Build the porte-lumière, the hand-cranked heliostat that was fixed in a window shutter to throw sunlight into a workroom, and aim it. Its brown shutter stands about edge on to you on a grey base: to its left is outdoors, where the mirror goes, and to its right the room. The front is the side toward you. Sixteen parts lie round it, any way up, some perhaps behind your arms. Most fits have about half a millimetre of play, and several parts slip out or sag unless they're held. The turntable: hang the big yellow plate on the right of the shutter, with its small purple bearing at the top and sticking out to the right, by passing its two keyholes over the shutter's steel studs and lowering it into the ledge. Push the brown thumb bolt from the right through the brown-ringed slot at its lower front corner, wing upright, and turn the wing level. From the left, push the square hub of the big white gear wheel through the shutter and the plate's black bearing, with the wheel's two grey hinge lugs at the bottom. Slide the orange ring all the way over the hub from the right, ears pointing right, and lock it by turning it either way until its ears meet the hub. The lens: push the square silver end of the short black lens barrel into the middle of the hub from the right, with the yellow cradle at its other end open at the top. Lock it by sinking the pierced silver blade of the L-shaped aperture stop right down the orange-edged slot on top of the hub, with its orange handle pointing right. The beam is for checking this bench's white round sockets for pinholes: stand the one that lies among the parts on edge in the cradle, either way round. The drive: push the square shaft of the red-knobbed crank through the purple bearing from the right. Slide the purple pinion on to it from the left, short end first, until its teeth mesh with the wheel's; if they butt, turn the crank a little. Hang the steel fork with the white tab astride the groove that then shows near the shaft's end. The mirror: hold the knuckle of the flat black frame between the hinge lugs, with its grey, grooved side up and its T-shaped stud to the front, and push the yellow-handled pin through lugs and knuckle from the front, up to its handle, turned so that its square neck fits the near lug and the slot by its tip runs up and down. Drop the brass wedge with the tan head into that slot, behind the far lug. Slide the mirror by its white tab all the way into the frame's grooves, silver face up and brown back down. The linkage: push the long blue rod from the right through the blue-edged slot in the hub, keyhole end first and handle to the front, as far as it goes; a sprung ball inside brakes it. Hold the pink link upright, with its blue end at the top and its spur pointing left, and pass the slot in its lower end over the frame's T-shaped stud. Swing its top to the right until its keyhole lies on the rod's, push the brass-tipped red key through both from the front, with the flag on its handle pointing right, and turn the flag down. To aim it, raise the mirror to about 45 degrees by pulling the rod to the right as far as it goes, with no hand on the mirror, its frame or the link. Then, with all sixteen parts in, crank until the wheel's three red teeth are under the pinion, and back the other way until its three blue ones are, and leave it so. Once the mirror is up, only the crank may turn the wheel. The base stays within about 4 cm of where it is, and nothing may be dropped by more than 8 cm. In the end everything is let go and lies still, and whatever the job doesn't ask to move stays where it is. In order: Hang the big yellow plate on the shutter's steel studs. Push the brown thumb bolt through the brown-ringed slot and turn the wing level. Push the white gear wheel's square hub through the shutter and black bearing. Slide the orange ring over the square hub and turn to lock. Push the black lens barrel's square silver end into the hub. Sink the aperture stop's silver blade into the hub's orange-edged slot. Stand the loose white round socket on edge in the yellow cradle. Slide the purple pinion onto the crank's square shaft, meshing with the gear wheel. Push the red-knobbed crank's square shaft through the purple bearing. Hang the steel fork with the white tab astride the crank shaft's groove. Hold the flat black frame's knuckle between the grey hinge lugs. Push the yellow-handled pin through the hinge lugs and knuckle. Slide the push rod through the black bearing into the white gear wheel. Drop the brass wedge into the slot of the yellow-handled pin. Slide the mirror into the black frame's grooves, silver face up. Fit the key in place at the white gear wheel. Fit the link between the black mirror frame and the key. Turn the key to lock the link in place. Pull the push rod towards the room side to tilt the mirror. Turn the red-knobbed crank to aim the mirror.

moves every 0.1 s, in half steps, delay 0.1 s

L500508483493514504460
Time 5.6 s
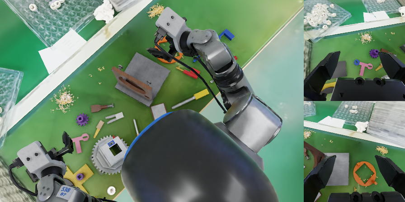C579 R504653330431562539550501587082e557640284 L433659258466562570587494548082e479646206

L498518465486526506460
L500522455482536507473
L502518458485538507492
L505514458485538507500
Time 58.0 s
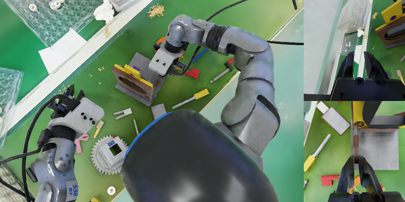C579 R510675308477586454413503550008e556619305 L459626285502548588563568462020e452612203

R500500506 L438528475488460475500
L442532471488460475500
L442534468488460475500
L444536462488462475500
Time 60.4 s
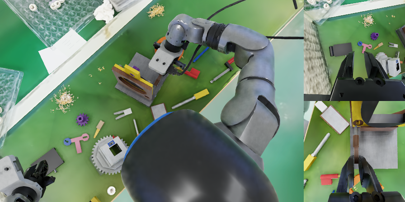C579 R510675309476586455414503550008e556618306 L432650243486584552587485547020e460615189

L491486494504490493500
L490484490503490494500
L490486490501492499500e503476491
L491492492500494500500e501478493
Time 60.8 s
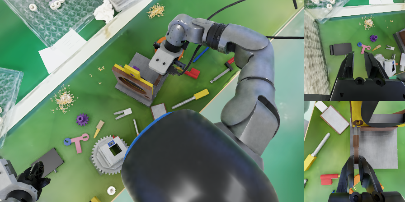C579 R510675309476586455414503550008e556618306 L431647242487583554584480551020e460612187

L493494496
L494494500
L494498497
L493498496
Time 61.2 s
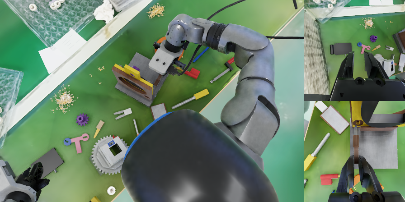C579 R510675309476586455414503550008e556618306 L431647242487583554583480552020e460610187

L496500496
L496500496
hold
hold
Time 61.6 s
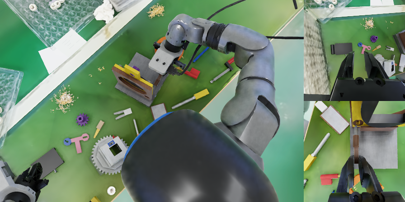C579 R510675309476586455414503550008e556618306 L431646241486583554583480552020e460610186

hold
hold
hold
hold
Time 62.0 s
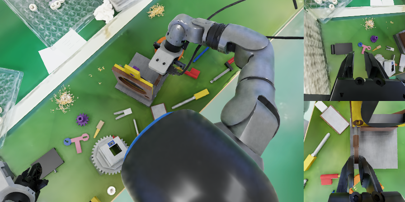C579 R510675309476586455414503550008e556618306 L430646241486583554583480553020e460610186

hold
R494500500501500504494
R490500499501500507494
R493500499
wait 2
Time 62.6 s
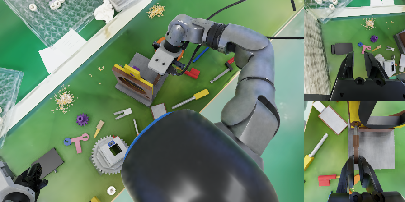C579 R508675309474586455413500550008e556618306 L430646241486583554583480553020e460610186

hold
hold
hold
hold
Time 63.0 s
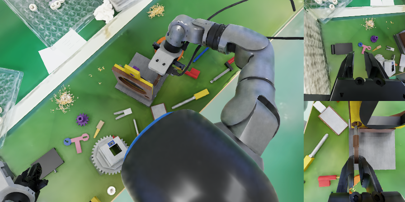C579 R509675308474586455413500550008e556618305 L430646241486583554583480553020e460610186

hold
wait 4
R497500500
R496500496
R494500494
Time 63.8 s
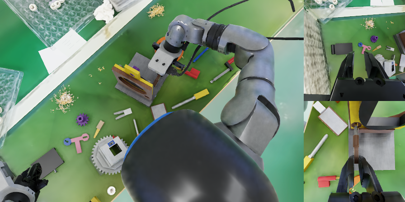C579 R508675308474585455414500550008e556618305 L430646241486583554583480553020e460610187

R494500494
R497500494
R496500493
R496500493
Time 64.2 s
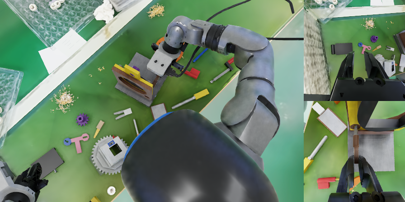C579 R507675308474585455414500551008e556618305 L430646241486583554583480553020e460610187

R496500493
R494500492
R494500489
R493500487
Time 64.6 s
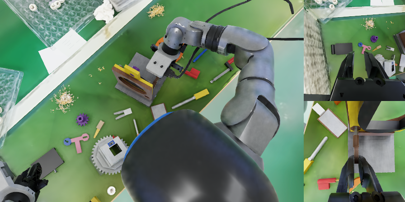C579 R507675307474586455414500550008e556618305 L430646241486583554583480553020e460610187

R491500486
R491500483
R489500480
R487500482
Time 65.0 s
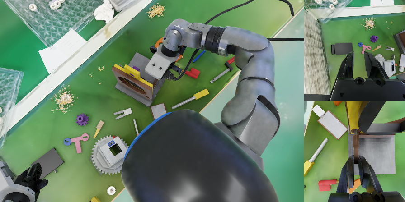C579 R507675306475586456414501551008e556618305 L430646241486583554583480553020e460610187

R500500500500500500494
R500500500
R501500504
R503500503
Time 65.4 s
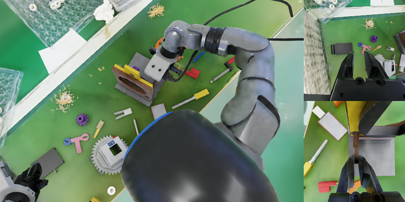C579 R506675305474586456414500550008e557618305 L430646241486583554583480553020e460610187

hold
hold
hold
hold
hold
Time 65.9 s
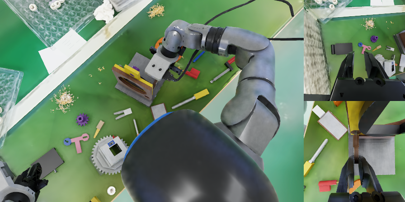C579 R507675305475586456414500551008e557618305 L430646241486583554583480553020e460610187

hold
hold
R496500496
R494500492
R491500489500498500494
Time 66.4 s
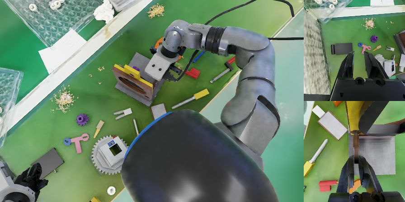C579 R507675305475586456414501551008e557618305 L430646241486583554583480553020e460610187

R491500486
R493500490
R494500492
R494500494
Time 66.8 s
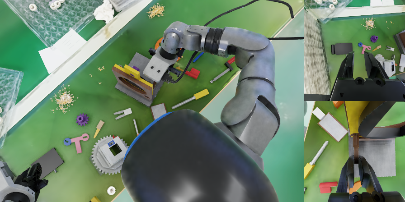C579 R506675304475586456414501551008e556618305 L430646241486583554583480553020e460610187

R496500496
R496500496
R496500496
R497500497
hold
R497500497504498510494
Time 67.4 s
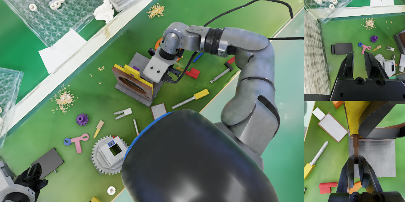C579 R506675304475586456414501551008e557618305 L430646241486583554583480553020e460610187

R499498496509498517494
R497498494512498523494
R496496496513498524494
R496498496513496524494
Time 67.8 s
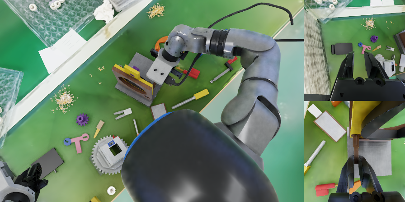C579 R506675304467586461414490551008e560617304 L430646241486583554583480553020e460610187

R496498496513496524494
R496498496512498525494
R496498496510498524494
R496498496510498524494
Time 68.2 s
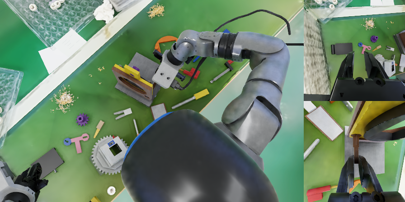C579 R505675304456584468416474549008e564617303 L430646241486583554583480553020e460610187

R497498497513498524494
R497498497513498524494
R497498497513498524494
R499498496513498524494
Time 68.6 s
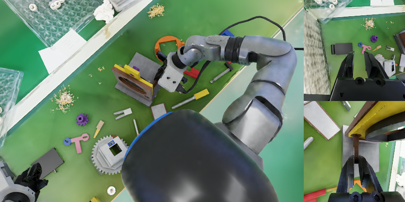C579 R505675304445579474421459545008e568617301 L430646241486583554583480553020e460610187

R499498496513498524494
R497498497512498523494
R497498497512498523494
R499498496510498524494
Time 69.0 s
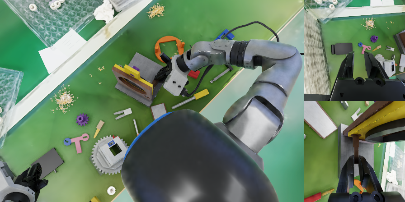C579 R505675304434573480427445541008e570617299 L430646241486583554583480553020e460610187

R499498496513498524494
R499498496513498524494
R499498496512498523494
R499498496510498524494
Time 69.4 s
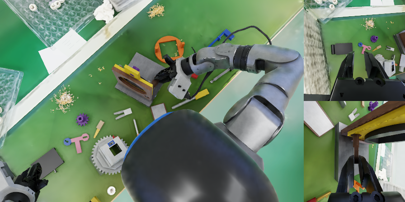C579 R505675304425564486435432536008e572618297 L430646241486583554583480553020e460610187

R500500497512498523494
R499500496512498523494
R499500496512498523494
R501500496512500523494
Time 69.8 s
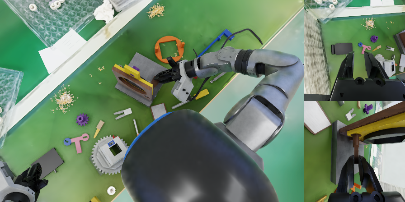C579 R504674304417554490445421529008e573620295 L430646241486583554583480553020e460610187

R500500494512500523494
R500500494512500523494
R500500494512498523494
R500500494512498523494
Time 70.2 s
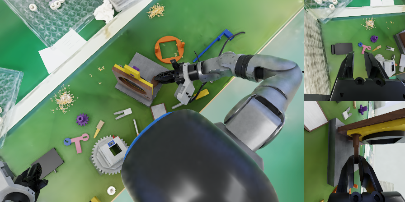C579 R504674305410543494457412522008e573623293 L430646241486583554583480553020e460610187

R500500494512498523494
R500500494510498524494
R500500494510498524494
R500500494510498521494
